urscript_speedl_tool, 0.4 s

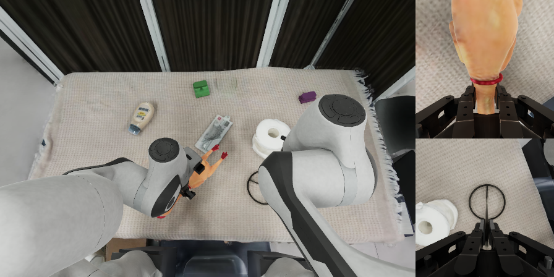R 194 646 181, -1 100 -1, -47 -2 -88, 6. L -116 813 157, -1 100 -9, 74 -5 -68, 25. Camera 888, -3 92 40, 100 3 0

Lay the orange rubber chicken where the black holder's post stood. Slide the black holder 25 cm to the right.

speedl(in_tool([0.100, -0.052, 0.038, 0.00, -0.01, 0.00]), a=5) # right
rq_move(255) # right
speedl(in_tool([0.074, 0.158, 0.063, 0.01, -0.01, 0.11]), a=5) # left
rq_move(255) # left
